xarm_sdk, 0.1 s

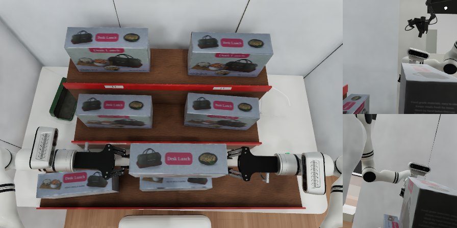R 262 -153 306, 2 100 -6, 97 -1 25, 23. L 264 107 309, 0 -100 -10, -100 0 2, 23. Camera 161 13 955, 35 -3 -94, 0 -100 3
right.set_servo_cartesian([262.1, -152.5, 306.4, 104.4, -75.3, 164.6])
right.set_gripper_position(326)
left.set_servo_cartesian([264.2, 106.8, 309.2, 166.4, -84.1, -76.6])
left.set_gripper_position(334)

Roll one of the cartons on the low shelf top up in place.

right.set_servo_cartesian([259.1, -182.2, 306.1, 118.9, -72.7, 150.3])
right.set_gripper_position(336)
left.set_servo_cartesian([260.1, 68.7, 310.3, 175.8, -78.8, -86.8])
left.set_gripper_position(335)
